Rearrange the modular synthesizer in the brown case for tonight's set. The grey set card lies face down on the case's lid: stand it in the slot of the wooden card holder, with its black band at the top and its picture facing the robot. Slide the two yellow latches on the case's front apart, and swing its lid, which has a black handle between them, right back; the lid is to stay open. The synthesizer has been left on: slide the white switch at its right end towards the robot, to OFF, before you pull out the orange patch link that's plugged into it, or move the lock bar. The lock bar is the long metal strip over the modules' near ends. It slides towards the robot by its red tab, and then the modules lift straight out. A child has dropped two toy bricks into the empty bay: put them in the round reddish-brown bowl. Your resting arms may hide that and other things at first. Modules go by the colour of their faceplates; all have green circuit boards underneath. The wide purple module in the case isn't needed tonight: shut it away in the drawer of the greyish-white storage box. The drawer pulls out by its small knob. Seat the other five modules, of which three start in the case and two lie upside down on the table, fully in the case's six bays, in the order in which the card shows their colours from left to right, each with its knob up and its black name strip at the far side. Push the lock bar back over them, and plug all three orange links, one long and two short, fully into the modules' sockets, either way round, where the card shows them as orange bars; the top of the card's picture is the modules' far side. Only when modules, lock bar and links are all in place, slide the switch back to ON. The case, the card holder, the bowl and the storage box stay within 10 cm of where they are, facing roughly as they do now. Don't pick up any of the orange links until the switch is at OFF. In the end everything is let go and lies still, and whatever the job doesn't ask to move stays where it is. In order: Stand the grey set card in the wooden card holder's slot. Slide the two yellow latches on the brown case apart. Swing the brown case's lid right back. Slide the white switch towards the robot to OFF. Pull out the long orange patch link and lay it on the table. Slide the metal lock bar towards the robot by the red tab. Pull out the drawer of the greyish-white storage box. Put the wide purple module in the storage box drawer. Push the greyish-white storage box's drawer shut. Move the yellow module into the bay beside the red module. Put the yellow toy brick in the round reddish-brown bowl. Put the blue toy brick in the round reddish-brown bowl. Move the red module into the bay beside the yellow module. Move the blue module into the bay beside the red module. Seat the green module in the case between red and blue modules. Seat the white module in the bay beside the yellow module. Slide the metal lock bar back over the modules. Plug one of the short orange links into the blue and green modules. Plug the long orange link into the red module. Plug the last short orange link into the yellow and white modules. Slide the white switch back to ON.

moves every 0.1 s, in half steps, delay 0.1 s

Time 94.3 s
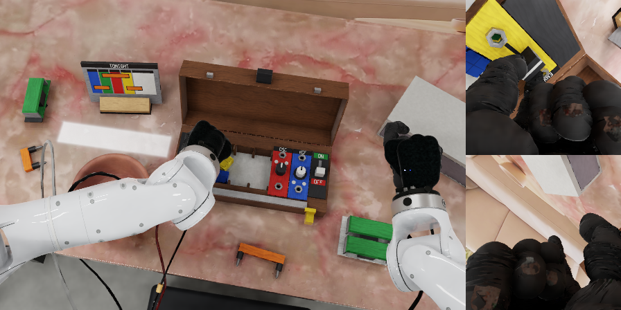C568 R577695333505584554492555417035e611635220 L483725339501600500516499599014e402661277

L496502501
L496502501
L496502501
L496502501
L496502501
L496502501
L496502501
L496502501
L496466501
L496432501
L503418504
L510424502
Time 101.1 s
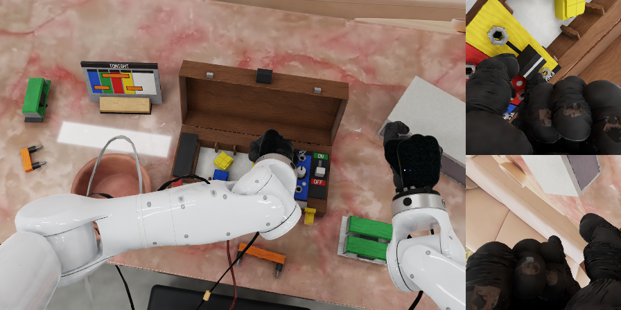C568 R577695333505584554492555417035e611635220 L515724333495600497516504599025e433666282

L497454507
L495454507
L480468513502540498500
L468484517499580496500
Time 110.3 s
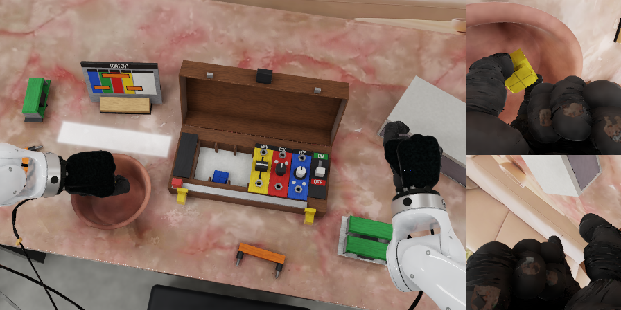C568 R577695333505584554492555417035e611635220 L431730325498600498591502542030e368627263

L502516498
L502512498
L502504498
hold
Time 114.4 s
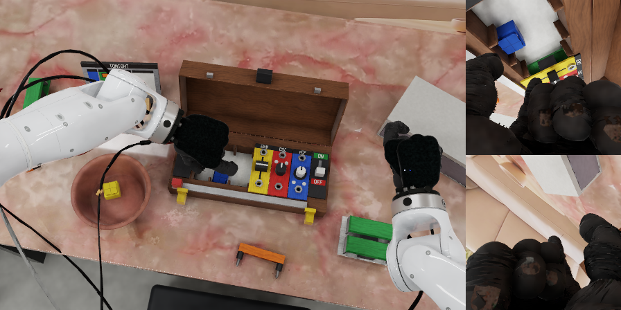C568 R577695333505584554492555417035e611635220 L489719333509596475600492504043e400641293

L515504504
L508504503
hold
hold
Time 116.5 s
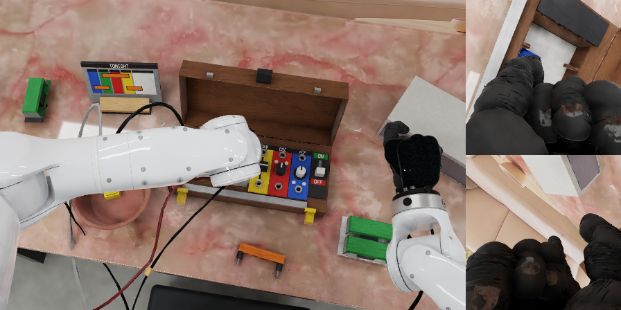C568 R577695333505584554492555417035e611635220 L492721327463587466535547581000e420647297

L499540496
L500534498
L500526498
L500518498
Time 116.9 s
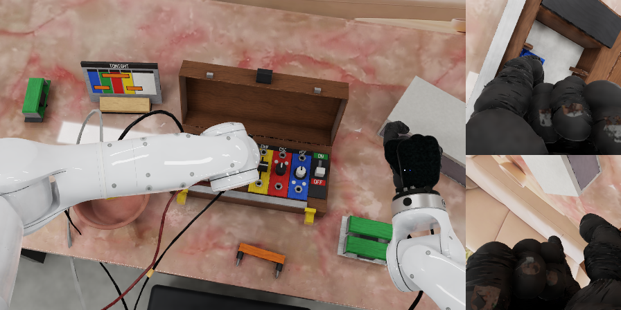C568 R577695333505584554492555417036e611635220 L491728327463586466534547581000e421649296

L502514498
L502514498
L502516498
L502516498
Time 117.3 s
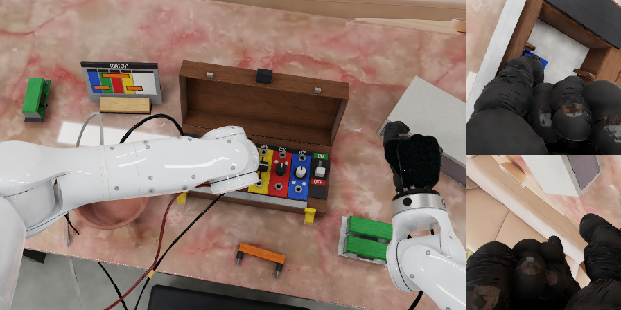C568 R577695333505584554492555417036e611635220 L491730327463586466534547581000e422650295

L502516498
L502510498
L500506498
L499504496
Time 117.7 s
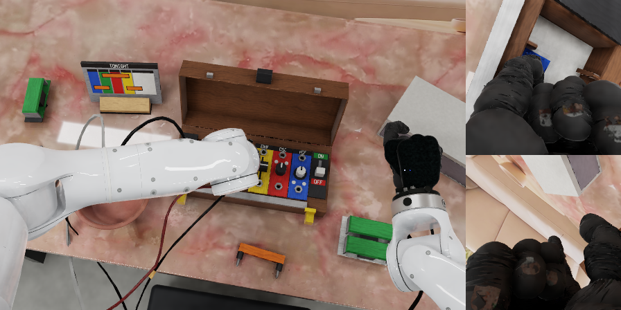C568 R577695333505584554492555417036e611635220 L491732327463587466535547581000e422651295

L499504496
L499504496
L499504496
L500504498
L498504498
L497502496
L497502496
hold
L498500498
L499498504
L502498512
L503498518
L501496522
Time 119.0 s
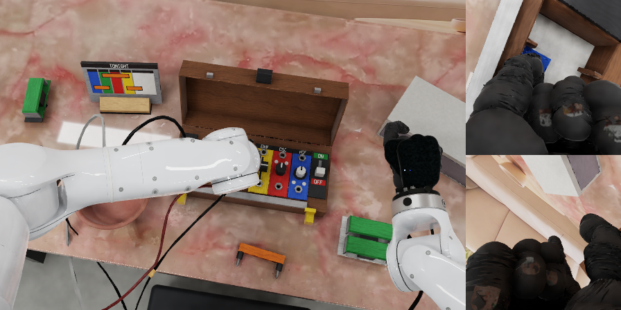C568 R577695333505584554492555417036e611635220 L492733328463586466535548581000e423651295

L502494524
L504492524
L505492523
L507494523
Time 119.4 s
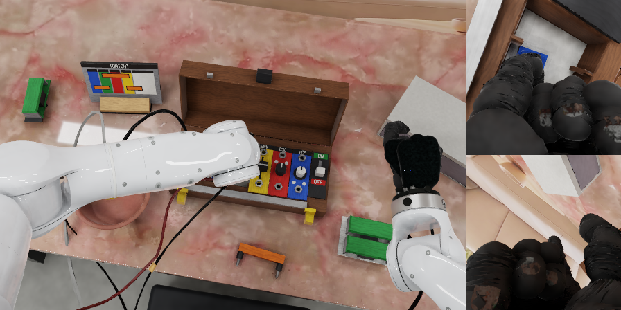C568 R577695333505584554492555417036e611635220 L492732332462586465535548581000e425650295

L507494523
L507494521
L507494517
L507494517
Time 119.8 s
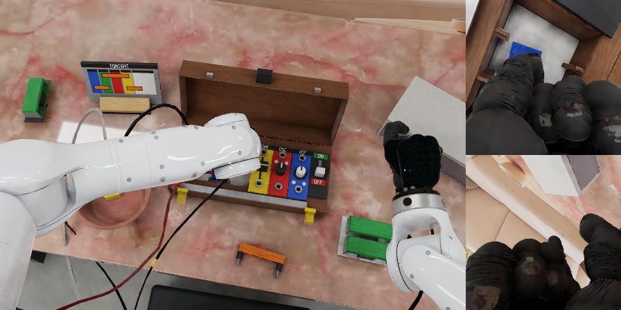C568 R577695333505584554492555417036e611635220 L492733334462586465534548581000e426650296

L507498519
L508496515
L507494509
L507494507
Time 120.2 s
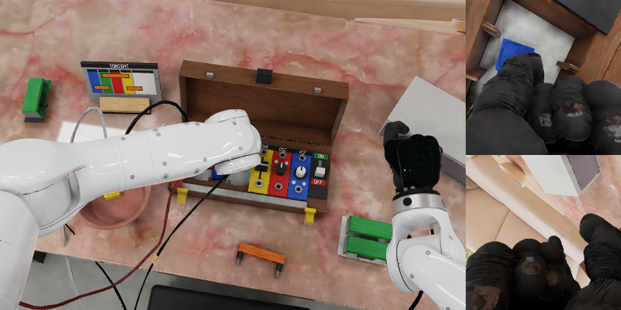C568 R577695333505584554492555417036e611635220 L492734336462586465534548581000e427650296

L507494505
L507494505
L500500500500500500500
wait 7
L500460500
L500420500
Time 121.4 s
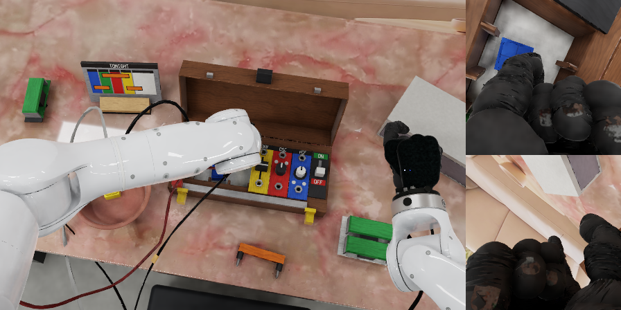C568 R577695333505584554492555417036e611635220 L491732335461585464534549580000e424648296

L501396506501520482514
L499398504499540464509
L488438504497556452518
L490474503498566444513
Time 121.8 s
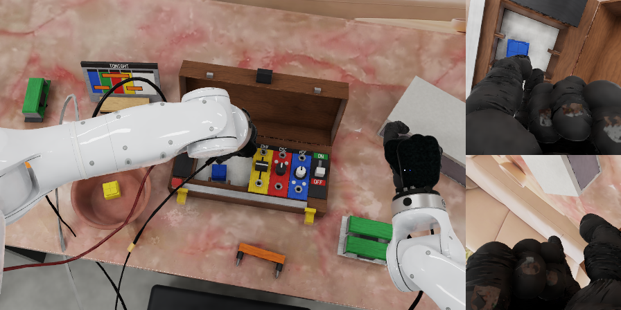C568 R577695333505584554492555417036e611635220 L492715335471591471559541570010e413643297

L480498499496568444519
L479504497494568444514
L480528499495558452515
L481552497494554456510
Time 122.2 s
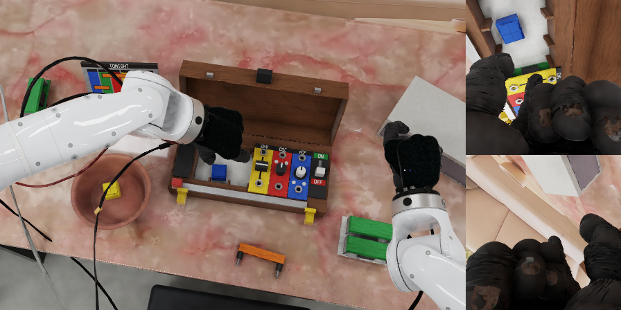C568 R577695333505584554492555417036e611635220 L492714336499598479596507527035e399641292

L483546492492534473505
L485528492494518489500e515510504
L490512501
hold
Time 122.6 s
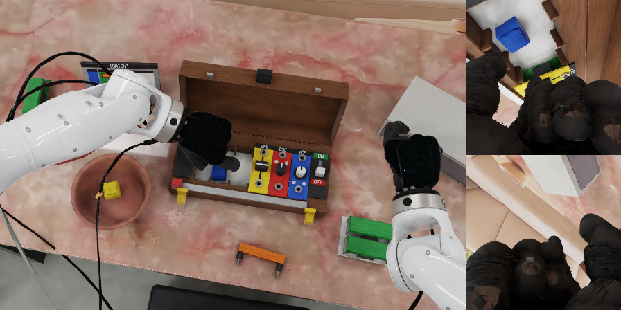C568 R577695333505584554492555417036e611635220 L489720335506597475599497512039e400643292

hold
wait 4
L502524500
L502544500498502498500
L499550496
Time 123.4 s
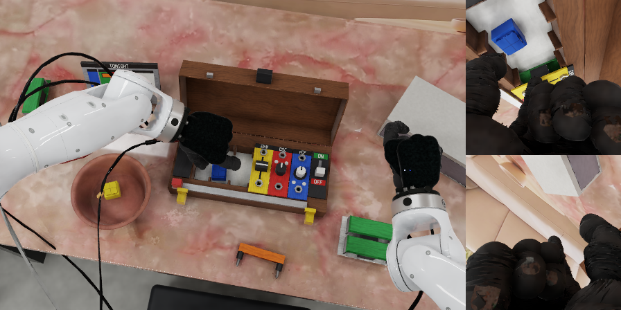C568 R577695333505584554492555417036e611635220 L490722335507597476599496512039e402644292

L498534498
L498526498
L500526498
L499526496
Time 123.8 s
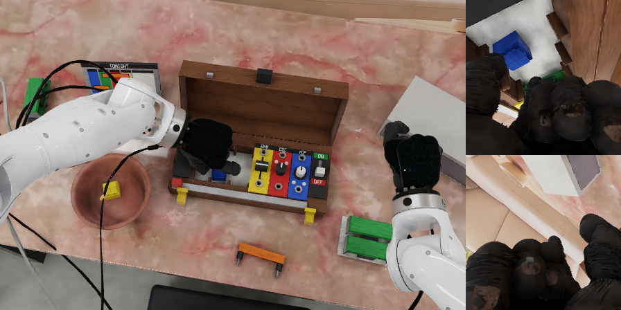C568 R577695333505584554492555417036e611635220 L489730335507597475599496511039e406647292

L499520496
L498518498
L498518498
L500514498
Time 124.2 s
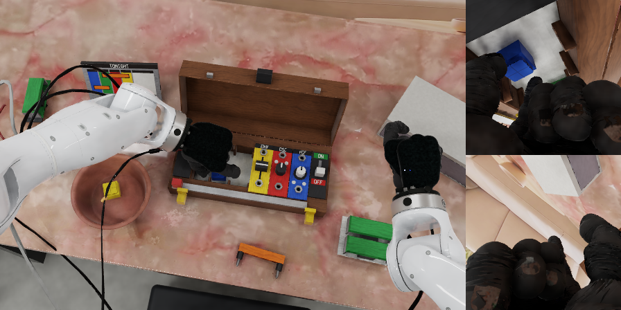C568 R577695333505584554492555417036e611635220 L489733335507597475599496511039e408648292

L500512498500500502495e507496505
L500512498500500500495e507496505
L498508500500500502483
L498504500500500500485
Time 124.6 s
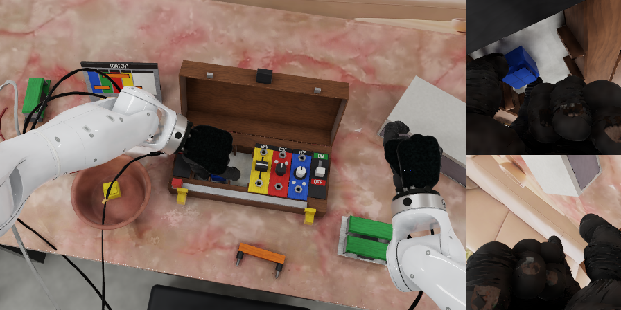C568 R577695333505584554492555417036e611635220 L489735335507596474599496512028e409648293

hold
hold
hold
L500500500500500502506
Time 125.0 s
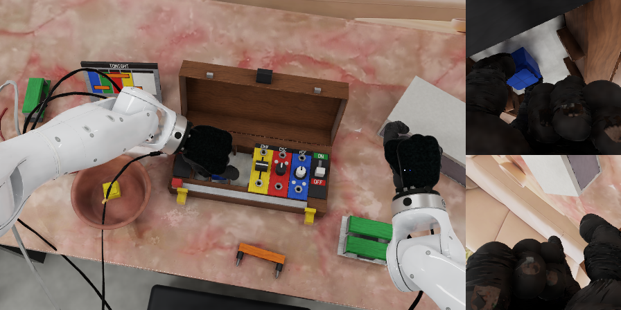C568 R577695333505584554492555417036e611635220 L489735335507596475599496512028e409648293

hold
hold
hold
hold
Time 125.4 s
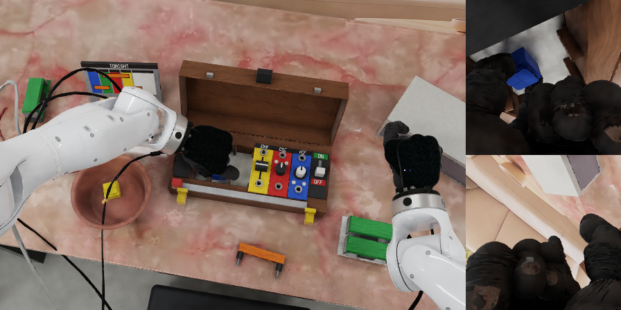C568 R577695333505584554492555417036e611635220 L489735335506597475599497512028e408647293

L500478500
L500456500
L501440504
L503438506
L498428502
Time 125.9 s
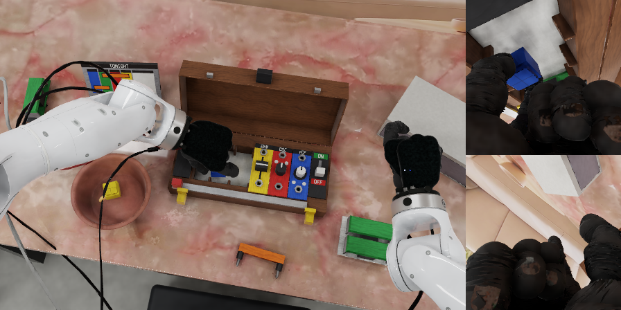C568 R577695333505584554492555417036e611635220 L489728334505596474599498511028e404644292

L494420501
L448424488502478498500
L403432470502456498500
L370454453500448500500
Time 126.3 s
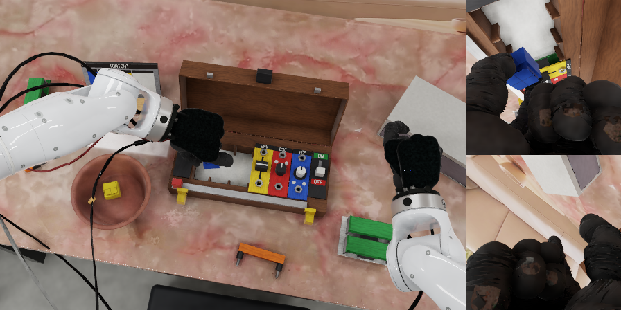C568 R577695333505584554492555417036e611635220 L479712332510597476596497528028e388636284

L371464446500448500500
L371488446500448500500
L373504446500450500500
L372522442496450501500
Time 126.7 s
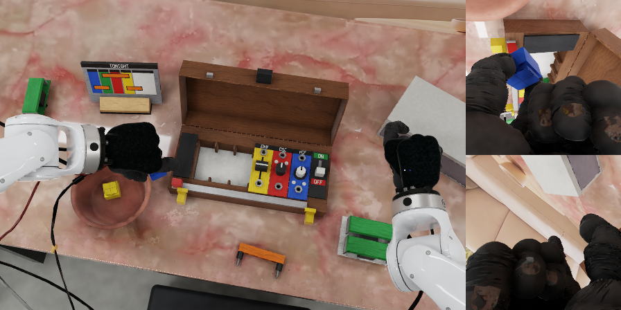C568 R577695333505584554492555417036e611635220 L456708324519597482581495558028e369626264

L370530442496448501500
L421522461496470501500
L477510479496492501500
L504498499
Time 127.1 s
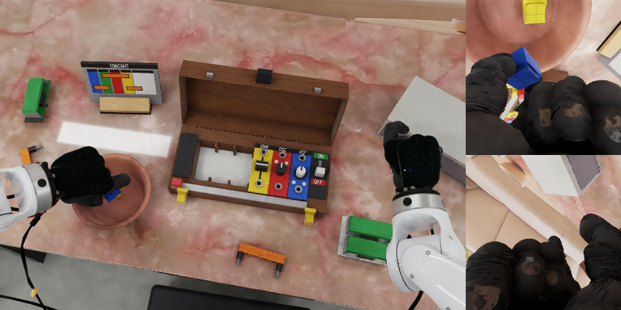C568 R577695333505584554492555417036e611635220 L436712316523596486562497578028e362615250

hold
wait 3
L500514500
L498526500
L496550499
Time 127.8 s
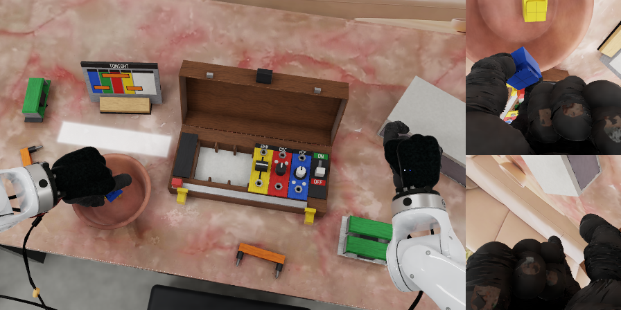C568 R577695333505584554492555417036e611635220 L437713316523596486562496578028e363617251

L498560498
L497556496
L497546496
L498534498
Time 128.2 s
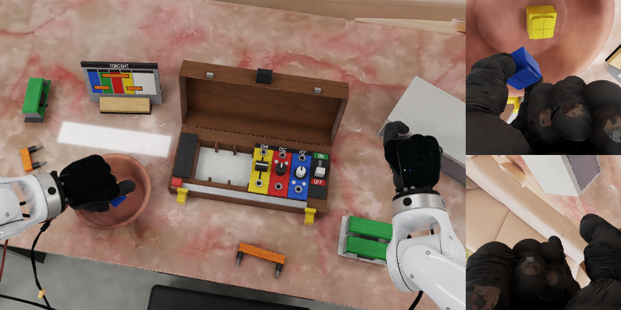C568 R577695333505584554492555417036e611635220 L436723316523596486562496578028e364622255

L499526496
L500522498
L500522498
L500518498
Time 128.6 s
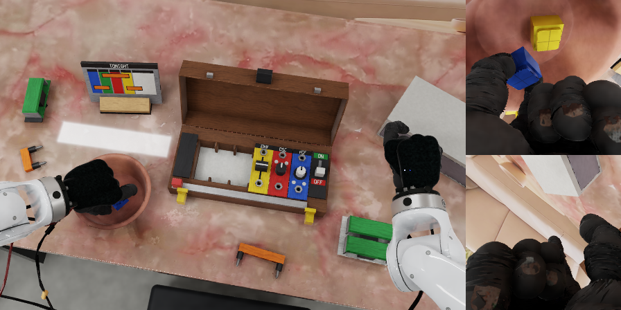C568 R577695333505584554492555417036e611635220 L436728316523596486562496578028e365625257

L500516498
L498516498
L498518498
L498514498
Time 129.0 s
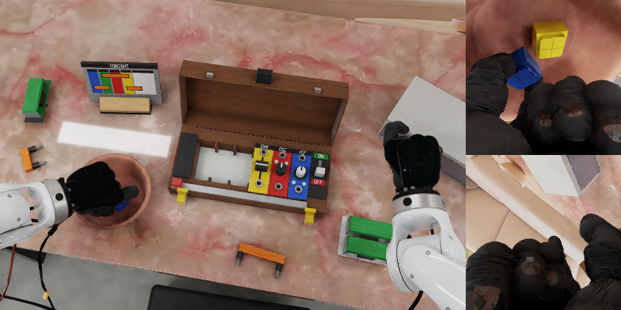C568 R577695333505584554492555417036e611635220 L436732316523596486562496578028e366627258

L500506498
hold
hold
hold
R445516500484502500500 L504500497500500502514
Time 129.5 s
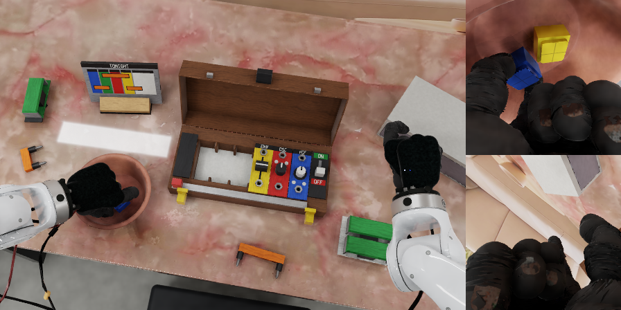C568 R577695333505584554492555417036e610637222 L436732316523596486562496578028e366628258

R391534500466504503500 L510500497500500502511
R349532504465500509500 L508496497500500500511
R348526508467500509500 L504494499500500500509
R349530506465502509500 L500478500500500500505
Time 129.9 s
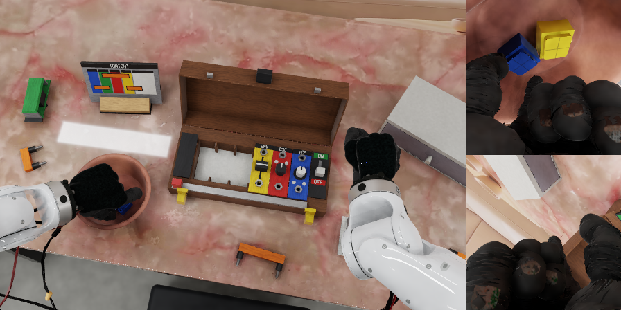C568 R557703331506594533488533406036e604646230 L437732316523596486562497578038e366627258

R350530508465502509500 L498462502
R352530508465502507500e392570591 L499454506
R352530508465502507500e379558587 L499454506
R408514508481500507500 L499432506
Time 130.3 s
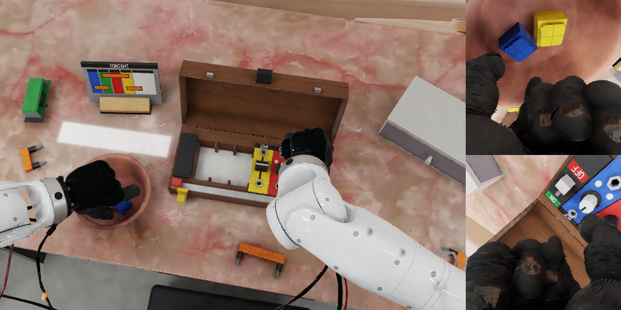C568 R529711331502600505484505401036e588660247 L437726315523596486562497578041e365623255

R465498509 L495410509
L468436543499464496500
L442474573495428493500
L429500577493418493500
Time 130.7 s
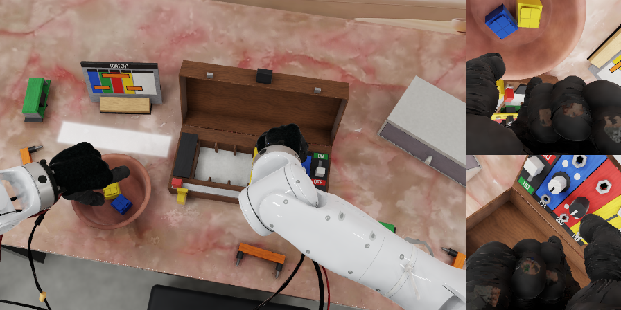C568 R521712332500600500485500401036e580663253 L431713323529595490538498592041e363617251

L429502581493418493500
L429502583491418493500
L430500587493418493500
L432498589495418493500
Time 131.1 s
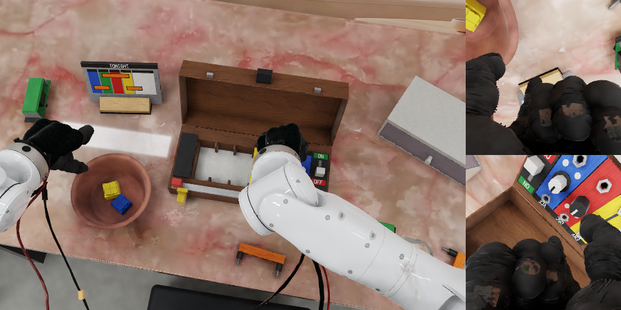C568 R521712332500600500485500401036e580663253 L417715337536593502484504599041e364620254

L432498589493418493500
L433498591493418491505
L433496593495416491505e540566555
L431496595495416493500e549546572
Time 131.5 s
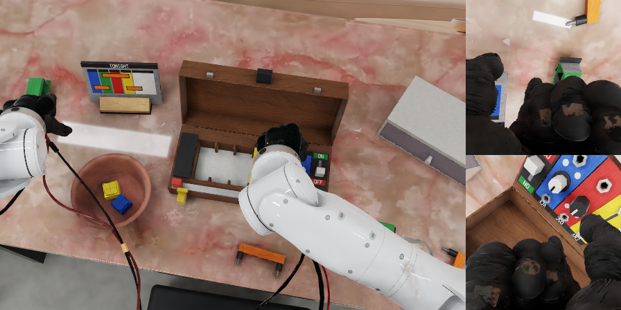C568 R521712332500600500485500401036e580663253 L399715357532592521424512564045e370627267

L428500589495414491500
L453488566500452502500e554430603
L429480577497436505500e582430615
L404476601494416503500e627446631
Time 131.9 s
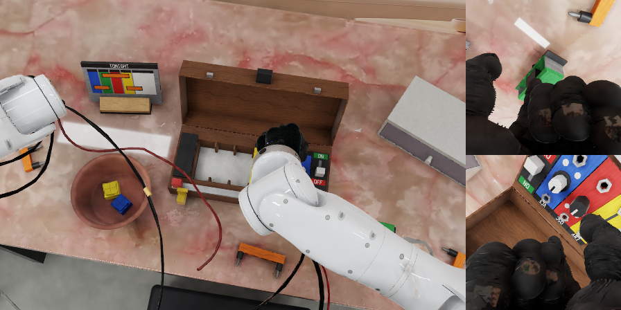C568 R521712332500600500485500401036e580663253 L393720366530591528406522527045e381626283

L425472584499438504500e601466594
L453462562507470507500e558480548
L480476529507494507500
L496498501
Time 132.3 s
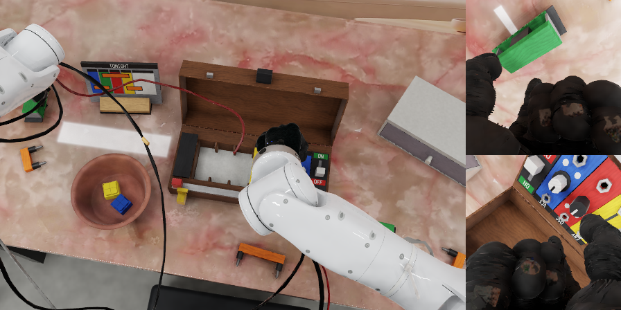C568 R521712332500600500485500401036e580663253 L384716377520592534402521501045e393621295

hold
hold
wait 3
R502522500
R502540500
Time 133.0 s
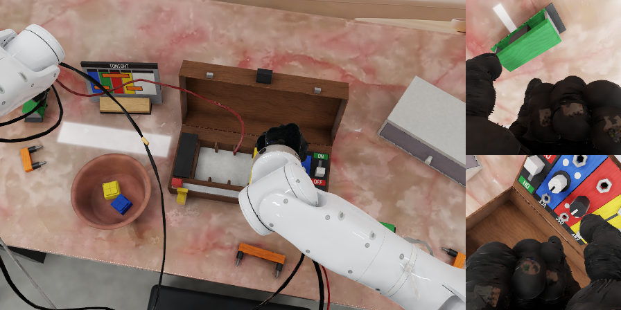C568 R521712333500600501485501401036e579663252 L383716377519592535402520501045e393621295

R501544494
R499536492
R499530494
R501528494
